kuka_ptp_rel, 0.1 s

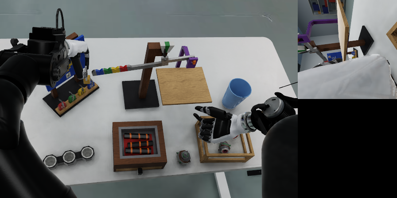R joints 97 -38 -28 99 88 -25 -9, 410 -70 106, 80 55 -23, -22 -9 -97, 23, tips -45 124 183, -47 169 202, -49 123 148, -68 130 137, -88 137 128. L joints -114 35 55 -68 34 -16 -7, 500 258 178, -18 -47 -87, 98 -9 -16, 23, tips 36 113 189, 39 174 200, 43 125 148, 65 130 140, 85 134 133. Camera 21 201 850, 50 -15 -86, -7 -99 13

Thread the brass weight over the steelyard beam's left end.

R: GRIP(27.9)
L: PTP_REL {A1 -0.20, A2 -0.23, A3 -0.24, A4 -0.23, A5 -0.27, A6 -0.03, A7 0.58}
L: GRIP(0.0)
